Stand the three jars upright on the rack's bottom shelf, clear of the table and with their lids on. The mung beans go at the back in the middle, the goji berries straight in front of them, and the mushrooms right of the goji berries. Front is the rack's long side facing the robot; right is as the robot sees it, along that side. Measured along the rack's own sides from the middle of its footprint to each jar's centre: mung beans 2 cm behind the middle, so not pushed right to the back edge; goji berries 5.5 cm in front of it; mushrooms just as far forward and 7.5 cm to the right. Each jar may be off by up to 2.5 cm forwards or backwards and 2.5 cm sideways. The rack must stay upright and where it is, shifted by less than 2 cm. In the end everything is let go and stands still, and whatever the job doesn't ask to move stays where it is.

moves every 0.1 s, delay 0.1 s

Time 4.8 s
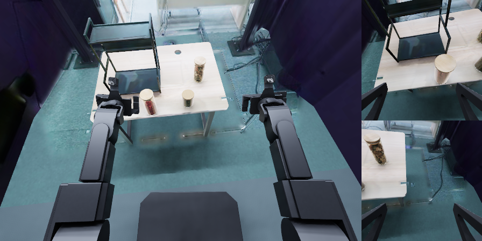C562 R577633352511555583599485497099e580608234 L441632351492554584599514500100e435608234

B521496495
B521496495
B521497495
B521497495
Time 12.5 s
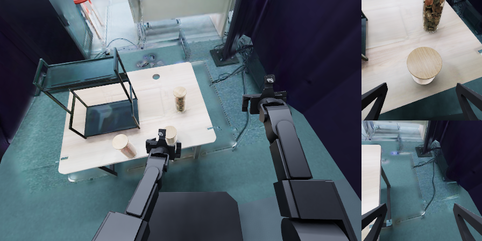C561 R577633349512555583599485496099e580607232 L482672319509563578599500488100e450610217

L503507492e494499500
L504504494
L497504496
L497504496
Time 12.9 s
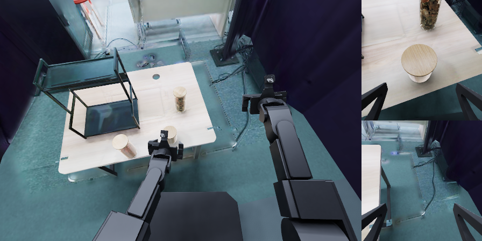C561 R577633349512555583599485496099e580607232 L484673317510563577599499488100e450610217

L498504496
L498504496
L500503496
L500501497
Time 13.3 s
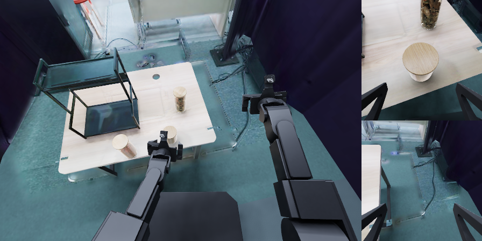C561 R577633349512555583599485496099e580607232 L483674317510563577599499488100e450609217

L500501497
L500501498
hold
hold
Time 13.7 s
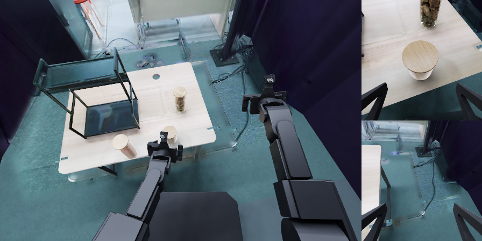C561 R577633349512555583599485496099e580607232 L483674316510564576599499488100e450609217

hold
L501504505
L502508509
L503514518
L505513530
L504512537
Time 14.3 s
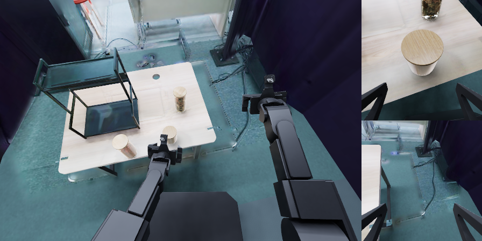C561 R577633349512555583599485496099e580607232 L482680317509565576599501488100e450610221

L508514532e506498544
L507515525e506497540
L507513522
L505508518
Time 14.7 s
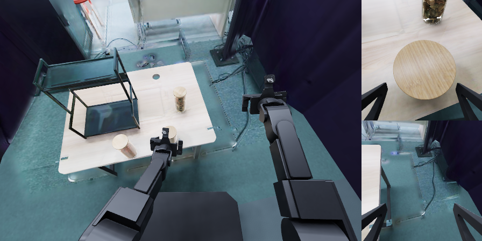C561 R577633349512555583599485496099e580607232 L483686326509564576599501488100e451609234

L508503515
L509498512500500498495
L507495511500500498495
L507493511502500499492
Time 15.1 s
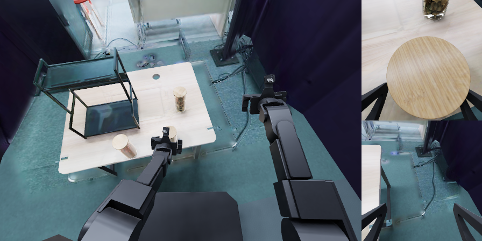C561 R577633349512555583599485496099e580607232 L483690328509565575599501488096e452609240

L506492512502500499494
L506493512501500499491
L506492513502500499494
L506493511502500499492
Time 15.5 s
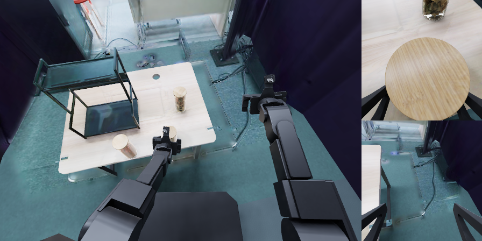C561 R577633349512555583599485496099e580607232 L483689329509565575599501488084e452609240

L503498504501500499495e497498508
L500501500500500500460e496499505
L500501500500502502460
L495500502500499500460
